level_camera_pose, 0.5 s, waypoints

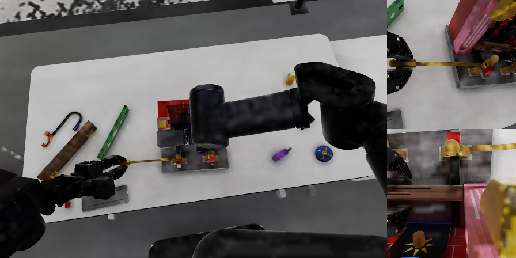R 27 867 294, -1 96 27, -7 -27 96, 38. L -228 853 208, 46 75 47, 7 50 -87, 14. Camera 925, 0 93 36, 100 0 0
R507717323499596527493473596038 L443713302546575547507550413014

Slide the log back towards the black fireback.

R507718323499596527494473596000 L443713302546576547507549413000
